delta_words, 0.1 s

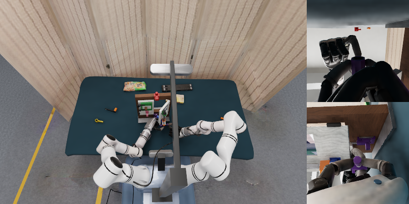R 117 1181 508, -81 -1 58, -2 100 -2, 13, tips 14 97 113, 5 114 148, -8 78 94, -25 82 77, -43 76 77. L 79 1191 506, 99 10 1, -1 -3 100, 22, tips 18 96 115, 44 116 141, 34 75 79, 51 74 70, 61 80 51. Camera 1255, 0 86 51, 100 0 0

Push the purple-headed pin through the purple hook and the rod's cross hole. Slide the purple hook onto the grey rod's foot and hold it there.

R left 1 tipaway 1 close 13t500500501i500500500l500500500 L right 0 tipaway 0 close 22t500500501i500500500
